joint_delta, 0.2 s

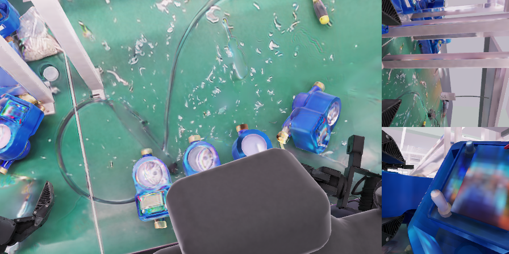R joints -29 -63 115 -92 -130 -17 71, 197 -166 77, 51 86 2, 2 1 -100, 79. L joints 65 80 -6 -98 46 -67 1, 295 337 237, 84 -53 -7, -54 -84 -1, 108. Camera 68 56 1176, 23 -6 -97, -24 -97 0

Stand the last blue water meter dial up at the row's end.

R500496502501501499498501 L500500500500500500500501
